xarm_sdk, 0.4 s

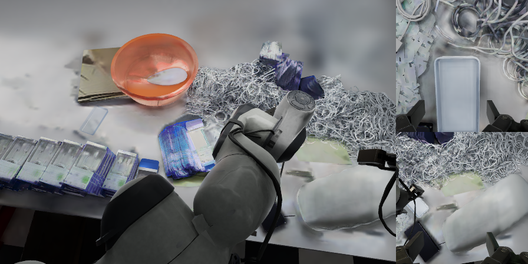R 399 -360 345, 33 -6 -94, -17 -98 0, 88. L 522 -170 43, 0 0 -100, 57 -82 0, 87. Camera 152 30 898, 46 6 -89, 12 -99 0
right.set_servo_cartesian([399.4, -360.5, 345.3, -179.8, -19.7, -10.0])
right.set_gripper_position(849)
left.set_servo_cartesian([522.0, -169.5, 42.6, -180.0, 0.2, 34.4])
left.set_gripper_position(847)

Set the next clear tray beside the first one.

right.set_servo_cartesian([399.5, -360.6, 345.4, -179.9, -19.6, -9.9])
right.set_gripper_position(845)
left.set_servo_cartesian([521.9, -168.5, 43.6, -179.6, 0.0, 34.4])
left.set_gripper_position(605)
